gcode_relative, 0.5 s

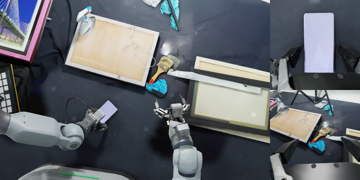R 414 -325 239, 78 23 -59, 27 -96 -2, 101. L 298 -29 13, 34 -25 -91, -60 -80 0, 84. Camera 290 -197 1246, 13 2 -99, 13 -99 0

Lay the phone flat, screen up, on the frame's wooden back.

T2 G91 G1 X-1.1 Y-0.4 Z0.4 A0.0 B0.0 C-0.1 S30.3
